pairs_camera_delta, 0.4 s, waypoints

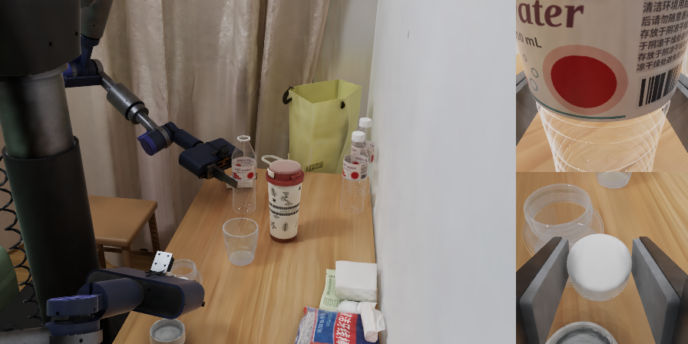R -136 196 892, 26 13 96, 95 13 -28, 32. L -37 17 1306, 69 44 -57, -72 31 -63, 60. Camera 680, 0 -90 -44

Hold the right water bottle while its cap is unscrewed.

R: position x=-26 y=+36 z=-37 rotation rx=-5.1 ry=-2.4 rz=+1.1 grip=-11 | L: position x=+1 y=-1 z=+3 rotation rx=+0.2 ry=+0.1 rz=-0.1 grip=-9
